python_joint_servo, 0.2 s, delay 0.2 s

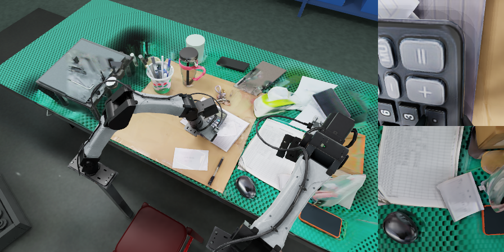R joints -12 76 98 -84 -6 -11, 273 -373 308, 48 -1 -88, -1 -100 0, 98. L joints -44 128 101 -47 -11 57, 379 12 38, 33 -5 -94, -93 16 -33, 21. Camera -176 -231 958, 49 26 -83, 47 -88 0
right.servo_j([-0.217, 1.329, 1.717, -1.465, -0.099, -0.184])
right.gripper.move(0.098)
left.servo_j([-0.764, 2.233, 1.762, -0.822, -0.192, 0.999])
left.gripper.move(0.021)

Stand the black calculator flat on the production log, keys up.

left.servo_j([-0.764, 2.233, 1.761, -0.819, -0.191, 0.999])
left.gripper.move(0.011)
